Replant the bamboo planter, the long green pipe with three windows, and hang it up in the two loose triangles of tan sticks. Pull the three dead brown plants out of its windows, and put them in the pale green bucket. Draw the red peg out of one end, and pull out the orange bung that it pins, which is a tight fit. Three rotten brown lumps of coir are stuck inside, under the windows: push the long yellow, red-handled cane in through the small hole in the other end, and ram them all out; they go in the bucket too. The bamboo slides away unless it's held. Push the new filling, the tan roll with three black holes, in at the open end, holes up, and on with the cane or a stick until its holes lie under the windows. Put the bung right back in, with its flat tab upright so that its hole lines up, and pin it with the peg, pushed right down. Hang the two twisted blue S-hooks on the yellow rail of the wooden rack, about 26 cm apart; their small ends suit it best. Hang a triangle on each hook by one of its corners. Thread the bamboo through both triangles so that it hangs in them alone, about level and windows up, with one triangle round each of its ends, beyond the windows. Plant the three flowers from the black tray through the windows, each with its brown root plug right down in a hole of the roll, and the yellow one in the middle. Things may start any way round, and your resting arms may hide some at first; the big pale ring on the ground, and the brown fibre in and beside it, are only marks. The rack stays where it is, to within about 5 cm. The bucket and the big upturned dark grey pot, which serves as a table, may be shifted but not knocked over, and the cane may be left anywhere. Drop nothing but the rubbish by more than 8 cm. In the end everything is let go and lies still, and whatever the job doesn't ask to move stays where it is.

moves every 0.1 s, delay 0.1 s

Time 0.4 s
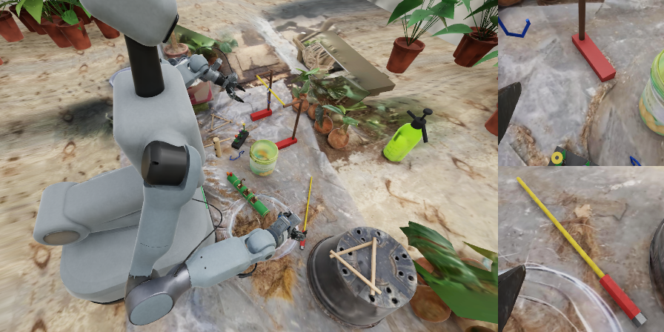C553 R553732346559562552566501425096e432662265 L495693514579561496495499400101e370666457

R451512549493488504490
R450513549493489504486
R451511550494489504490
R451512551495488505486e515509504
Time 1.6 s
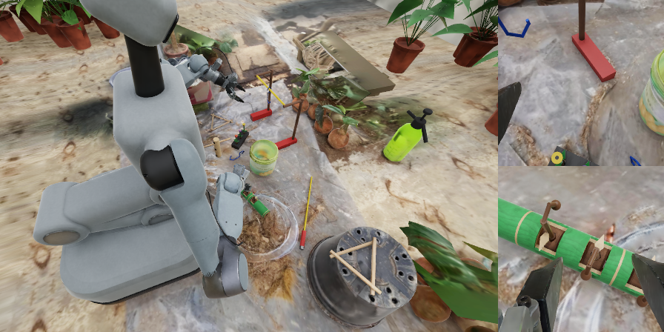C553 R492750402519586547593501462049e483668276 L495693514579561496495499400101e370666457

R479508523496493501495
R490505510498497500500
R498501503e508499507
R502501499e505498502
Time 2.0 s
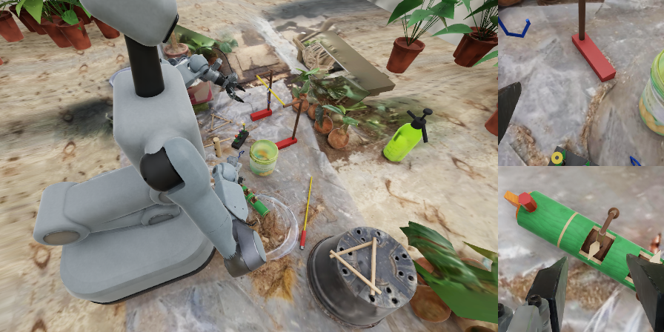C553 R484753411513588545596501470043e495670289 L495693514579561496495499400101e370666457

R502500500
hold
hold
R504509504500500500495
R506518508500500500495
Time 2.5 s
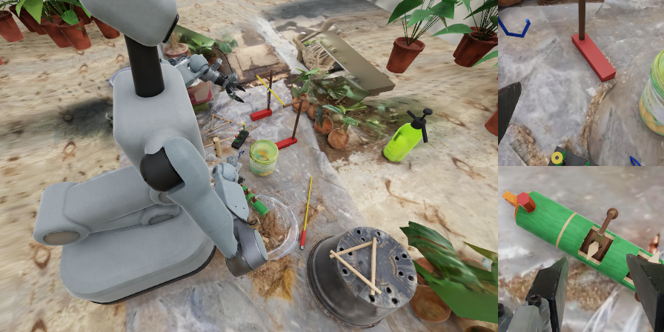C553 R484753411514588545596500470042e497670291 L495693514579561496495499400101e370666457

R508527512499500500489e515500521
R508531514499500500492e518500526
R509526512500500499489
R506522507499500499493
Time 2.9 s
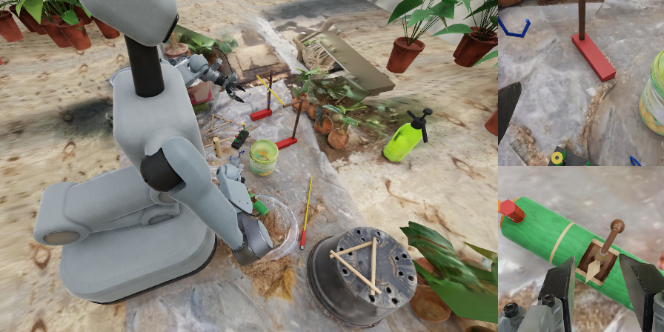C553 R487763416513588545595501470031e500670298 L495693514579561496495499400101e370666457

R503512503499500499470e508498511
R501504502500500500473e509496506
R502500501500499500484
R500500501500500500494
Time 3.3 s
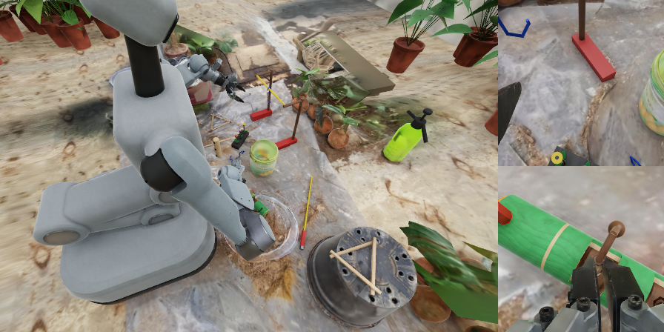C553 R488767417514588545596500470006e502670302 L495693514579561496495499400101e370666457

R500500500500500500494
R500500500500500500494
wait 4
R501486502
R501473503
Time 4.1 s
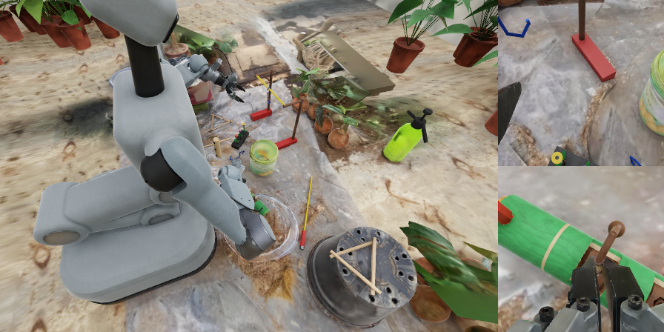C553 R488767417513589544596500470006e503670302 L495693514579561496495499400101e370666457

R507456512500499501494
R511447517499498502494e528482512
R522440530498496503494e556459537
R527439538495492505494
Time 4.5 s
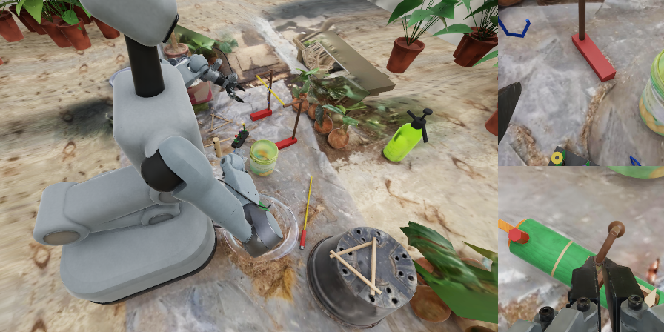C553 R490751421509591541596504472006e511663306 L495693514579561496495499400101e370666457

R535439542494491504494
R539441541494492504494e558397567
R543450543499496500494e535417549
R551456547505500495494
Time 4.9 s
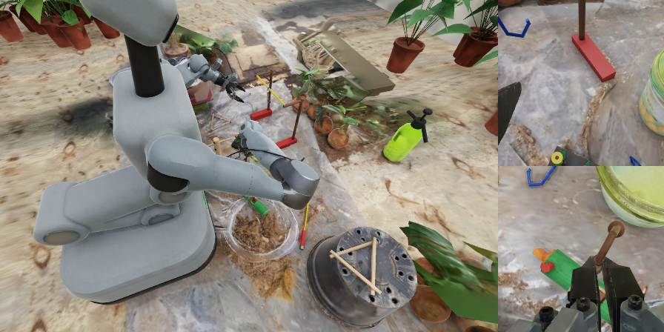C553 R500727437495594535598512482006e535634328 L495693514579561496495499400101e370666457

R541479545515506491494
R540494547524511485494e497510499
R520508526519509489494e495515498
R509510513512505493494
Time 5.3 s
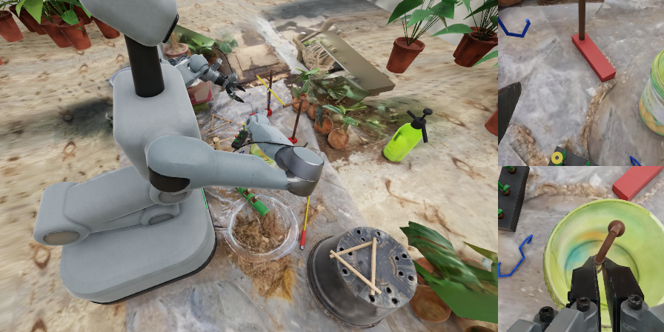C553 R518718457513582556596502474006e537627333 L495693514579561496495499400101e370666457

R501506506506503497530
R500504500501501499530
R499500501500500500524
R499500501500500500507
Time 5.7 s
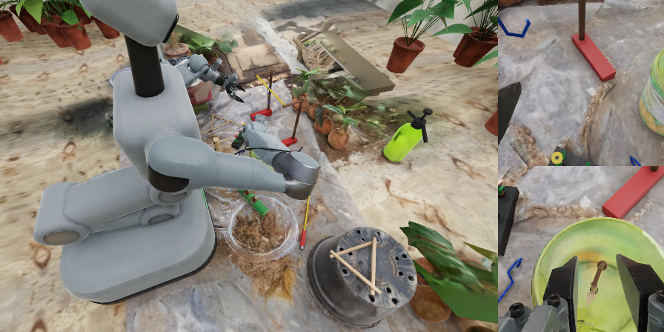C553 R519720459519577561595500470031e536631333 L495693514579561496495499400101e370666457

hold
hold
hold
hold
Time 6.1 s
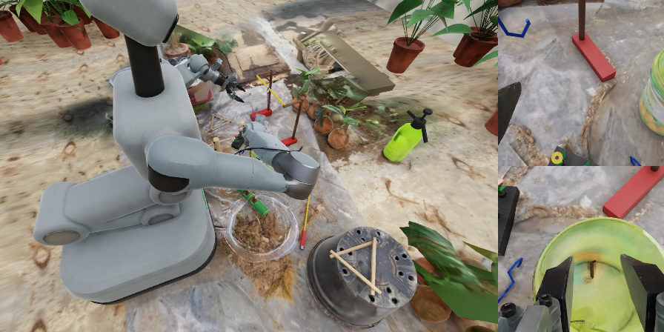C553 R519720459519577561595500470035e536631333 L495693514579561496495499400101e370666457

hold
hold
hold
R495507487499500501500
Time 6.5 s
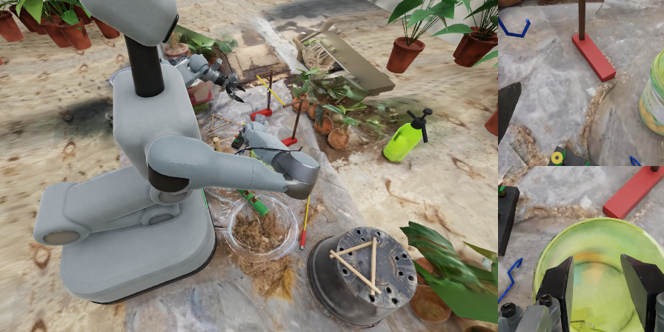C553 R519720459519577561595500470035e536631333 L495693514579561496495499400101e370666457

R490514475498501501500
R482527455497502501500
R475533444497502502500e492522462
R471539437495502503500e489524457
